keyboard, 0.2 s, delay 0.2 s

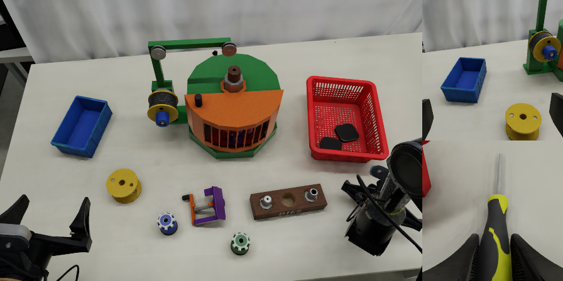R 389 698 266, 57 60 56, 77 -14 -62, 25. L -280 517 180, 3 27 96, 100 3 -4, 99. Camera 716, -2 86 51, 100 2 0

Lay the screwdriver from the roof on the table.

R> z11
